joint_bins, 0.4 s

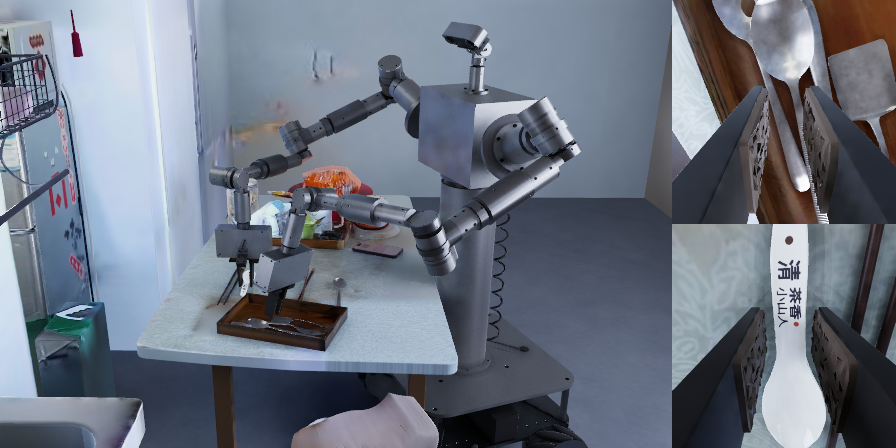R joints 159 -86 -125 -49 55 94 -25, 557 -155 23, 0 0 -100, 90 -43 0, 22. L joints 24 81 -28 -77 -56 74 -17, 553 117 62, 23 -9 -97, -81 -56 -14, 16. Camera 936 1614 847, -32 -88 -34, -94 34 0

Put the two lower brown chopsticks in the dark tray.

125 126 144 123 114 139 125 107 128 128 128 128 128 128 128 53
